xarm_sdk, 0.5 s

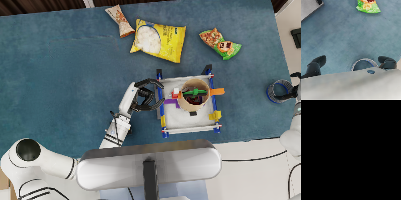R 408 -542 176, 40 34 -85, 69 -72 4, 98, tips -2 75 139, -10 162 145, -18 69 92, -34 75 80, -50 77 69. L 386 -64 371, -4 -96 29, 100 -4 2, 29, tips -1 97 119, 17 124 146, 21 69 88, 37 74 78, 53 78 69. Camera 199 -6 1119, 22 -3 -97, -11 -99 0
right.set_servo_cartesian([407.9, -542.5, 176.4, 177.4, -31.7, 45.4])
right.set_gripper_position(790)
right.move_thumb(-2.3, 74.6, 139.2)
right.move_index(-9.9, 162.1, 144.6)
right.move_middle(-17.9, 69.4, 92.4)
right.move_ring(-34.4, 74.8, 80.5)
right.move_little(-50.5, 76.9, 68.9)
left.set_servo_cartesian([386.2, -64.4, 370.7, 3.3, 72.9, -88.9])
left.set_gripper_position(235)
left.move_thumb(-1.4, 97.1, 118.9)
left.move_index(16.6, 124.1, 145.9)
left.move_middle(20.5, 68.8, 87.7)
left.move_ring(37.1, 73.9, 77.9)
left.move_little(53.2, 77.6, 69.1)

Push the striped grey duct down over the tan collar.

right.set_servo_cartesian([408.1, -580.8, 126.4, 179.1, -25.3, 43.6])
right.set_gripper_position(841)
right.move_thumb(-2.3, 74.9, 139.1)
right.move_index(-9.9, 161.8, 144.7)
left.set_servo_cartesian([386.4, -62.3, 364.5, 1.5, 69.7, -90.6])
left.set_gripper_position(231)
left.move_thumb(-1.5, 97.5, 118.3)
left.move_index(16.6, 123.3, 145.7)
left.move_middle(20.5, 68.8, 87.6)
